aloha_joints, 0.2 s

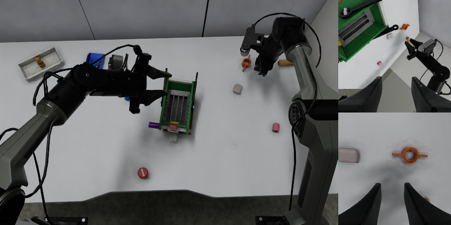R joints -1 134 -120 0 69 -71, 517 -295 87, 16 7 -99, 93 -36 12, 30. L joints -22 94 -73 -54 44 -43, 348 19 256, 33 -76 -56, 66 -24 71, 42. Camera 9 2 853, 40 0 -92, -1 -100 -1
[-0.388, 1.641, -1.281, -0.943, 0.774, -0.747, 0.42, -0.013, 2.338, -2.087, 0.002, 1.208, -1.235, 0.30]

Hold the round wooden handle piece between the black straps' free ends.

[-0.388, 1.641, -1.281, -0.943, 0.774, -0.747, 0.41, -0.017, 2.384, -2.148, -0.203, 1.207, -1.286, 0.30]
